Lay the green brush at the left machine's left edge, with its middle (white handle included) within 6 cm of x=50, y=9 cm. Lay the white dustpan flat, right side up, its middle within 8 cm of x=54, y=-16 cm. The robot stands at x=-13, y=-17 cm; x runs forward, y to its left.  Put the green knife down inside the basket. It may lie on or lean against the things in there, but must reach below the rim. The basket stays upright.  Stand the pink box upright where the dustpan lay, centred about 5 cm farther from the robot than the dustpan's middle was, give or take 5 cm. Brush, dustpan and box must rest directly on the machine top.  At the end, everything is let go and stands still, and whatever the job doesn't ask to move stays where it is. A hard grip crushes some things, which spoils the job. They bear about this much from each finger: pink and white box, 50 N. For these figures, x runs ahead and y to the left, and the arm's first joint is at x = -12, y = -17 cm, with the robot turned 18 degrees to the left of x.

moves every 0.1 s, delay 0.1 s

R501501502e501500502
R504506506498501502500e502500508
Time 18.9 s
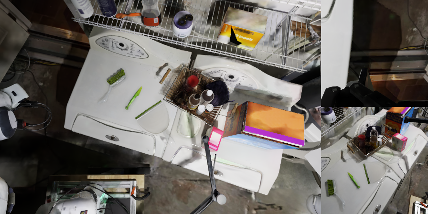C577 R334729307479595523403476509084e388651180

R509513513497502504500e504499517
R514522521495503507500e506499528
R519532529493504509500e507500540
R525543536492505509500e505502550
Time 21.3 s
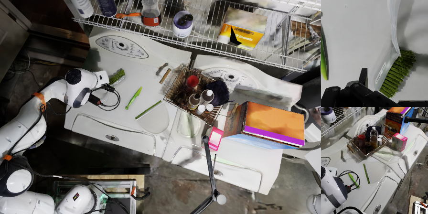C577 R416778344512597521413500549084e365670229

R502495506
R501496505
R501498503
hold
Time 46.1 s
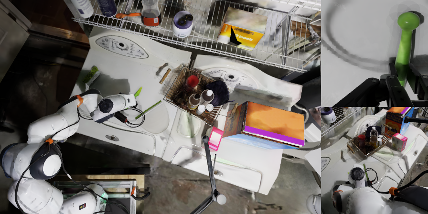C577 R452804330523592533418499558017e383675241

R502472500
R508455506
R512441514501500500490
R525434526501500501490
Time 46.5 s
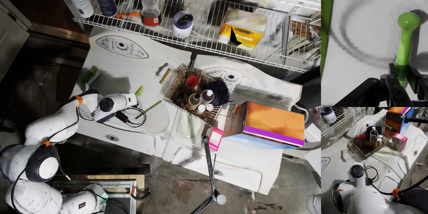C577 R455797330523592532417501556017e382673239

R537432536
R549431545500500501490
R556432551
R561434553500500499490
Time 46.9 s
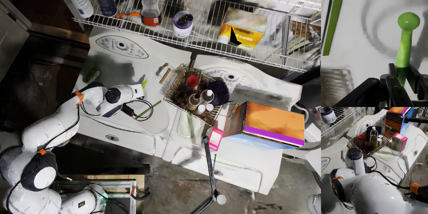C577 R466778339519593533416498554017e386671237

R564438553499500498490
R572448543497499498490
R578456535496499498490
R584471518496498498490
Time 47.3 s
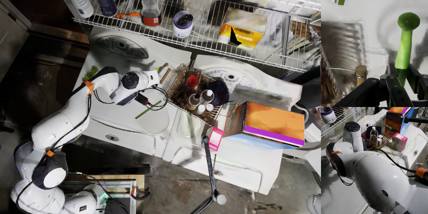C577 R486760348515593533416495553017e396675241

R588483503495497499490
R584494494496496500490
R579499491497496501490
R562508496497497502490
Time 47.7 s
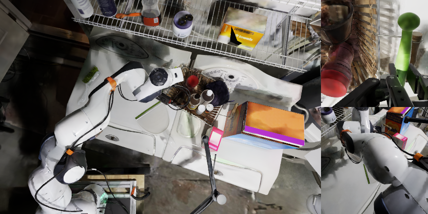C577 R512757342512595530414494551017e412682245

R547516503497497502490
R529524511497498501490
R517531517497499501490
R508534520498500501490
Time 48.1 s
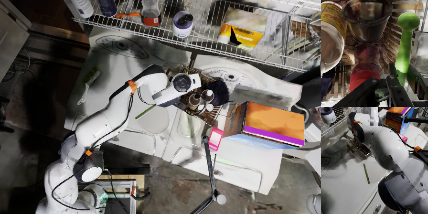C577 R524762337507596529414491550017e423689246

R504535520498501501490
R503535518
R504534516498502501490
R505536514497502501490
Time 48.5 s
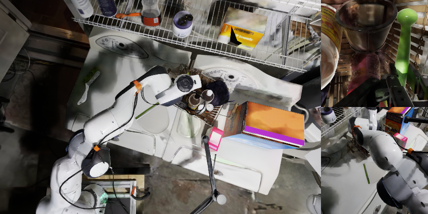C577 R524773340504596528414489550016e427696249

R505538513497502501490
R505535514498503501490
R504530515498503501490
R504518514498503500490
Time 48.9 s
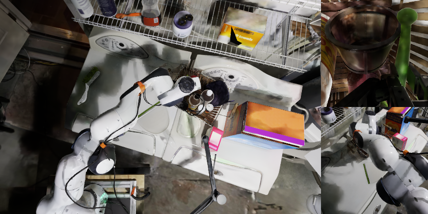C577 R524784340500597526415487550016e430702250

R505510512499503499490
R505504511499503498490
R504501510499503498490
R503500510499503498490
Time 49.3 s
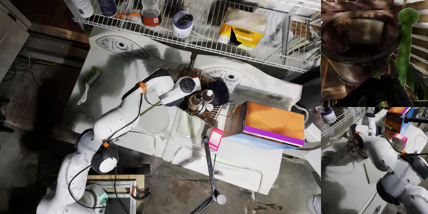C577 R525786341500597526415486550016e431705251

R503500510499503498490
R503500509499503498490
R502500506
R502500503
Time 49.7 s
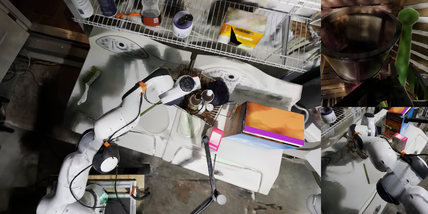C577 R525786343501597526416487552016e432706251

R502499500
R502498499
R501498498
R499499498
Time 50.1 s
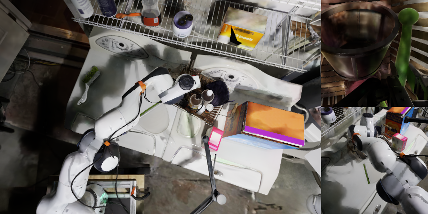C577 R526786344502597525416488553016e432707251

R499500498
R499500498
R499500498
R499500498
R499500498
R499500498
R499500498
R499500498
R499500498
R499500498
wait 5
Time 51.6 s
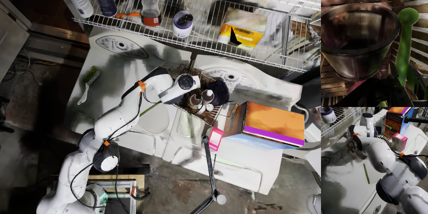C577 R526787343502597525416489553016e432707251

hold
hold
hold
hold
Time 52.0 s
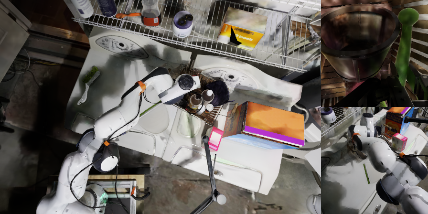C577 R526786343502597525416488554016e431707251

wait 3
R499499502500499500514
R499499502500499500510
R499499502500499500510
hold
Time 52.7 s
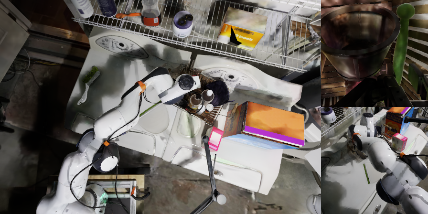C577 R526786343502597525416488553027e431706251

R498487500
R496474498
R493458496
R491446494
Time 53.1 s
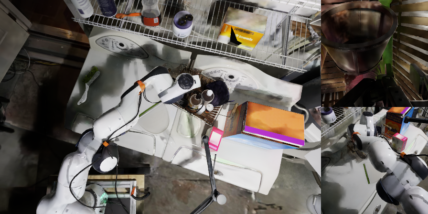C577 R525781343503597525416489552026e431704250

R488441490
R486441488
R479452474497493501500
R472463462494485500500
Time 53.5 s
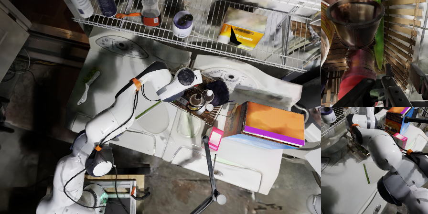C577 R523762341503597525414490550026e427695248

R463480447491474499500
R457491436490466499500
R455500431489462499500
R455503429489460499500
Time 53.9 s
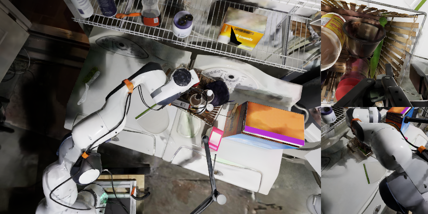C577 R515756326501599514402498522026e419682242

R457506426490459499500
R460507424491459498500
R464510422492460498500
R465511421494462498500
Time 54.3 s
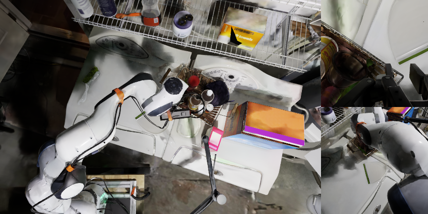C577 R505758303501600499402500479026e410669232

R469511429496467498500
R472510437498471499500
R477507454500478500500
R482504468501482500500
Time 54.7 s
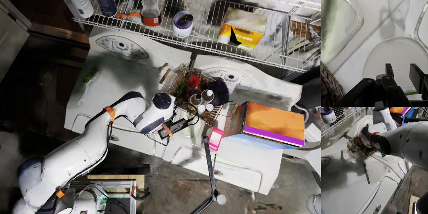C577 R498762281504599489414498450026e406659218

R490500485503489499500
R496498496504495499500
R501496502504498499500
R504495504504500498500
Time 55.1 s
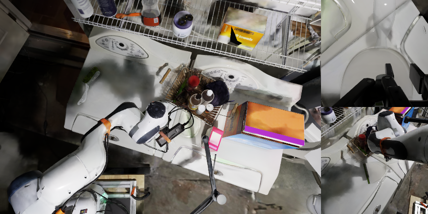C577 R493763276503599490419497442026e406656210

R506495504503500498500
R507495504503501498500
R506495503502501498500
R504496502
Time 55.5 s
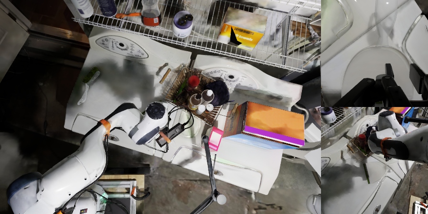C577 R495763277505600492419499441026e406656209

R502498501
hold
hold
hold
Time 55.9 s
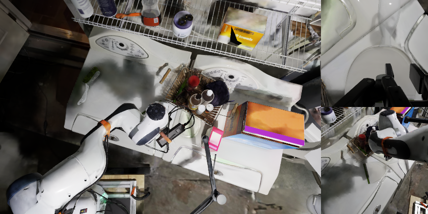C577 R495762277505600492419500441026e406655208

hold
R504511497499501499526
R508522495497501498526
R513536492495501497523
R517547490494501496514
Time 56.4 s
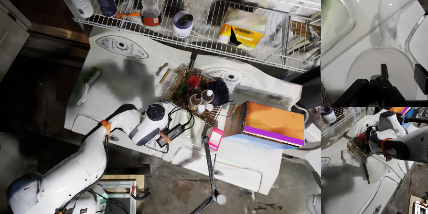C577 R496765276507599491419500442047e406656211

R518549490494500497505
R517547492495500498500
R515543493496499499500
R514539495
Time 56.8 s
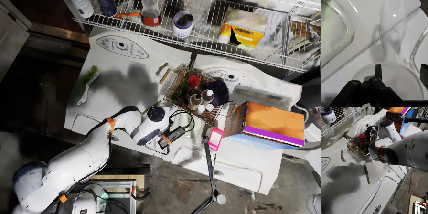C577 R499778273510599487418500442052e406660219

R511535495
R510531496
R507523498
R506515500
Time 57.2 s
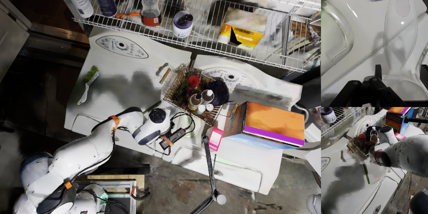C577 R501785271511598485419500442052e406663225

R504510501
R503508502
R503507502
R503507502
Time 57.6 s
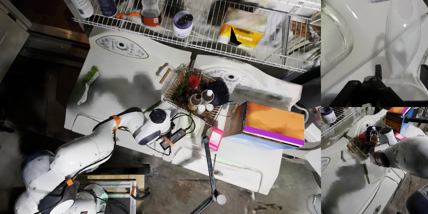C577 R501786271510598485419500442052e407663226

R504506501
R504504501
R503502502
R502500503
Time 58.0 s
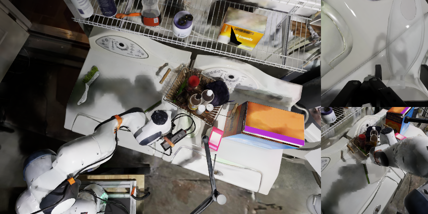C577 R502788271509599486419499442052e407664227

R501499502
hold
hold
R499499499
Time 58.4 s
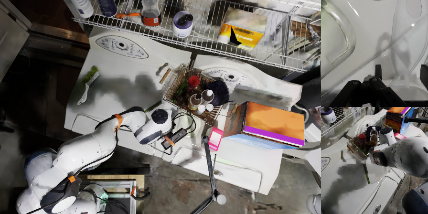C577 R502788271510598485419499441052e407665228

R498499499
R498499499
R498499499
R498499499
R498499499
R498499499
R498499499
R498499499
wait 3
R499499500500501499460
R500499500500501499460
R499499500500501499460
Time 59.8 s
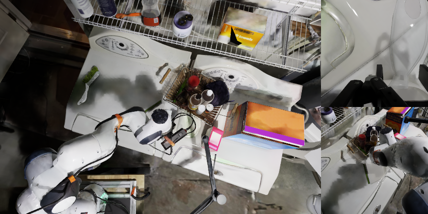C577 R503788271510598485419499442039e407665228

R499499500500501499461
R499500500500501499470
R499500500500501500477
R499500499500500500479
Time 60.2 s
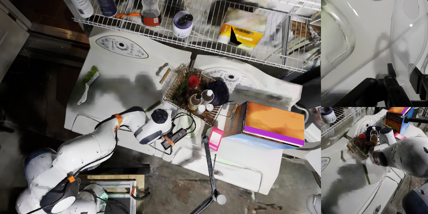C577 R502788272510598485419500442021e407665228

R500500499500500500479
R500500499500500500479
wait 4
R499485500
R498470501
R485458509500504500490
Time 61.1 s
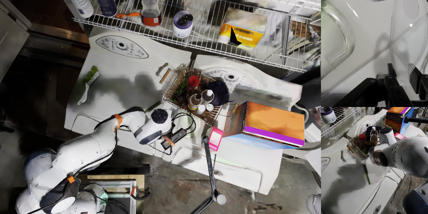C577 R503786271511598485419500442020e406663225

R472450519501509501490
R452461533501516501490
R438474543501521501490
R430487549500524500490
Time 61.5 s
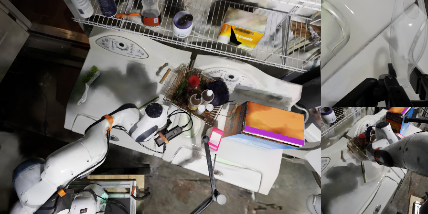C577 R491774278507599485411499454020e402659219

R429494552499525499490
R432497554498526499490
R435498557498526499490
R439499562499527499490
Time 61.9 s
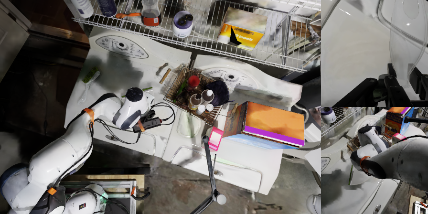C577 R467773294502599484402499478020e397659219

R442501566498527498490
R446503567498526498490
R448506568497525498490
R458515559497522498490
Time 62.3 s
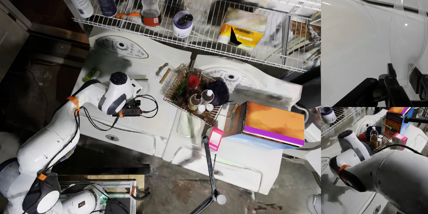C577 R447772311497599484400498505020e390663226

R467523550497519498490
R481533536497512498490
R490539526498507498490
R497540517498503499490
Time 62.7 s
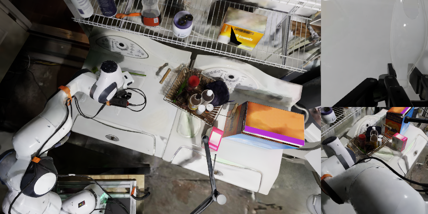C577 R438778322496598483402499520020e385669235

R502538514
R504528513
R504519513
R503512514
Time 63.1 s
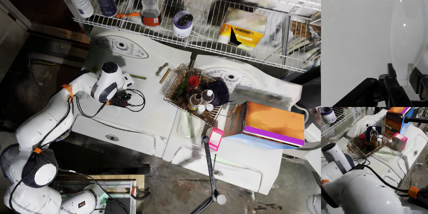C577 R437785322496598481402500522020e383673239

R502508514
R502508513
R503508510
R503507506
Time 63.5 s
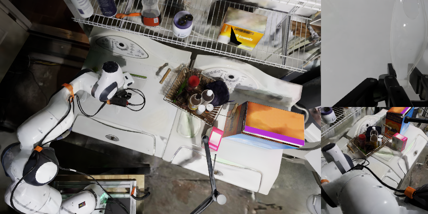C577 R438786324496598483403500523020e383674240

R502505503
R501502501
hold
hold
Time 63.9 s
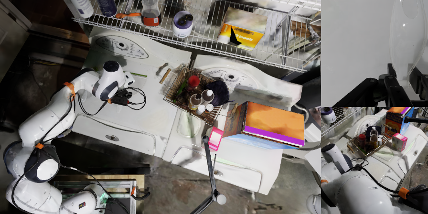C577 R438788325496598483402500522020e383675242

hold
hold
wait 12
R499499499500500500531
R499499499500500500531
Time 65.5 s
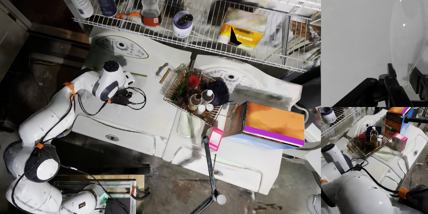C577 R438788325496598483402500521020e383675242

R499498499500500500531
R499498499500500500523
R499483499500500500514
R499469499500500500505
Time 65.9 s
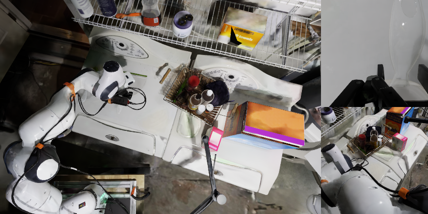C577 R438787325496598483402500521052e383674241

R501452498
R503439496
R512444490500511504500
R520454485501521508500
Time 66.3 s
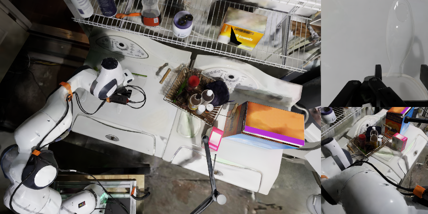C577 R438773325494599484402497522052e385670237

R531472477502532513500
R537487473504539517500
R539496470504542519500
R538500469504544520500
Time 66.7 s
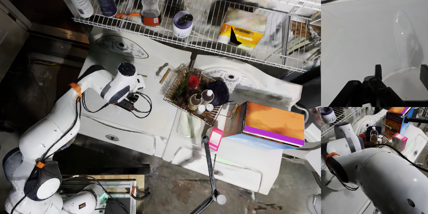C577 R450767317475597494416481552052e393666232

R536500470504544521500
R534500472504544521500
R534500472504544522500
R534500472504544522500
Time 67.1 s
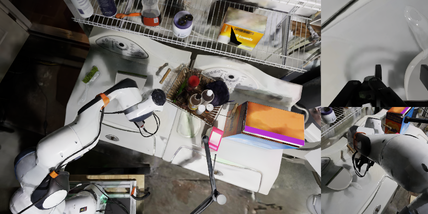C577 R462768307457589515452463579052e401665229

R535502471505544522500
R536503471505544522500
R536505470506544522500
R537506469507544522500
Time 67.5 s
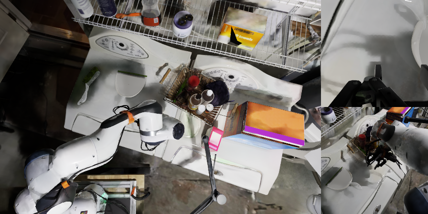C577 R474770297452577543498451587052e408664225

R538508468507544522500
R539509468507543521500
R540510467508543521500
R541511467508543522500
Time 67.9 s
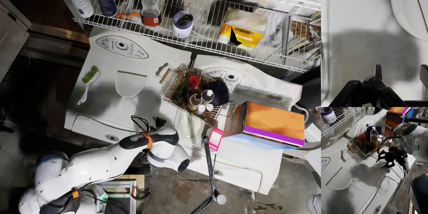C577 R486773286462562569544447572052e414663222

R542511467508544522500
R544512466508543522500
R547512466508543522500
R551513465509542521500
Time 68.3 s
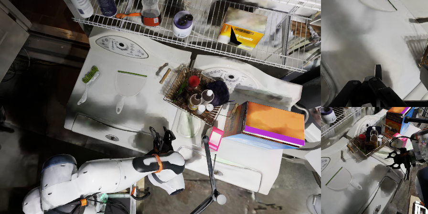C577 R498776276486547587580453538052e419664220

R557514462511542520500
R562516459512542518500
R566515457514542517500
R568514457515542517500
